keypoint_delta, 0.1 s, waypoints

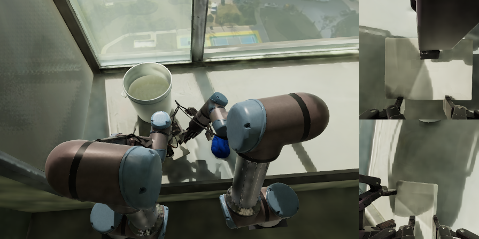R -6 1024 436, -53 79 -31, 69 62 38, 28. L -88 1036 399, 0 100 -1, 45 0 -89, 61. Camera 1121, -2 88 48, 100 2 0

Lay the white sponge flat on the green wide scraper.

R514499510501497491505502498 L520500503501500505499500494
